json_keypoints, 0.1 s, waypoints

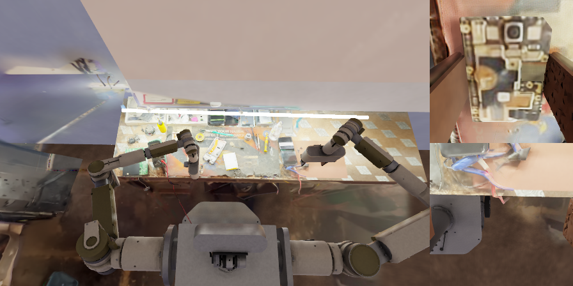R 385 -403 193, 1 -2 -100, 3 -100 2, 84. L 394 143 14, 0 0 -100, 100 1 0, 45. Camera 39 23 1314, 36 2 -93, 2 -100 -1
{"right": {"points": [383.4, -400.9, 312.7, 383.6, -351.3, 191.7, 386.4, -455.3, 193.7]}, "left": {"points": [394.2, 143.0, 133.5, 426.2, 143.2, 13.4, 361.4, 142.8, 13.6]}}

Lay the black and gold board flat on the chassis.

{"right": {"points": [383.6, -401.1, 312.7, 383.8, -351.5, 191.7, 386.6, -455.4, 193.7]}, "left": {"points": [394.5, 142.2, 167.8, 422.7, 142.8, 47.8, 366.3, 142.2, 47.8]}}
